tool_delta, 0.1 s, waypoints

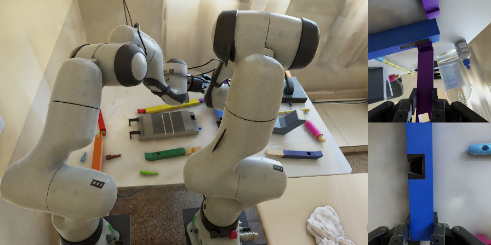R 265 908 764, 0 100 0, 98 0 20, 31. L 223 805 961, 90 35 26, -18 -25 95, 26. Camera 922, 5 74 67, 100 -7 0

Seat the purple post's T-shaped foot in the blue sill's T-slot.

R499500500500500501469 L495501496498499500474
